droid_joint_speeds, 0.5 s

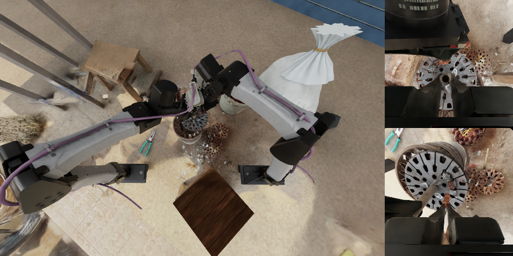R joints 41 124 117 -66 -12 15, 312 -36 380, 8 35 -93, 48 -83 -27, 4. L joints -44 96 67 -6 23 16, 292 3 404, 26 -81 -53, -95 -31 0, 15. Camera 97 12 884, 24 0 -97, 1 -100 0

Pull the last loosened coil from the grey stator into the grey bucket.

[-0.14, -0.02, -0.01, -0.02, -0.02, -0.13, 1.00, 0.00, 0.00, 0.02, -0.01, 0.00, -0.02, 1.00]
